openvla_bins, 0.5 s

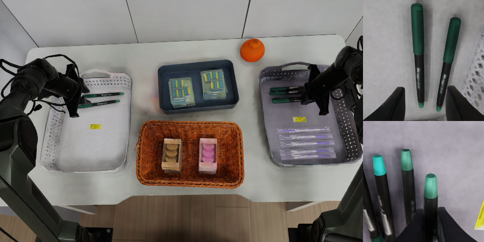R 404 -69 910, -12 38 92, 4 93 -37, 9. L -311 -78 907, 21 18 96, -13 -97 21, 32. Camera 864, -6 -40 -92

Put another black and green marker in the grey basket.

129 132 136 128 128 130 4 122 128 131 124 126 128 83
